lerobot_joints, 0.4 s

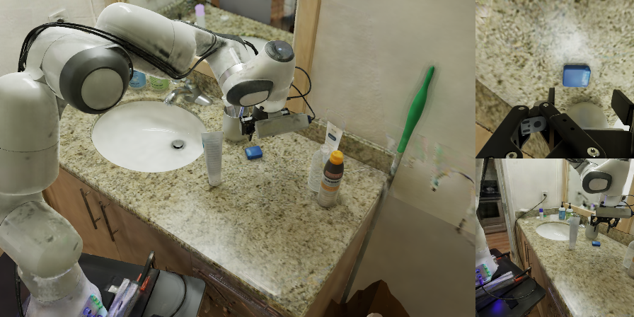R joints -24 20 -14 -109 26 133 -85, 544 -353 117, 22 13 -97, -49 87 0, 68. Camera -371 -501 952, 69 16 -71, 23 -97 0
{"j1.pos": -23.7, "j2.pos": 20.3, "j3.pos": -14.2, "j4.pos": -109.2, "j5.pos": 25.8, "j6.pos": 132.7, "j7.pos": -84.7, "grip.pos": 77}

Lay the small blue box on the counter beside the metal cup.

{"done": true}
